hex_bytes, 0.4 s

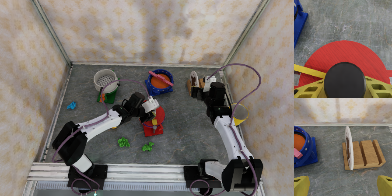R 310 763 503, -1 52 85, 100 0 1, 72. L 46 864 406, 64 70 32, 44 1 -90, 34. Camera 995, 2 87 50, 100 -2 0

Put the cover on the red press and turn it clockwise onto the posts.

800800800800800800368806800804800800800ABF
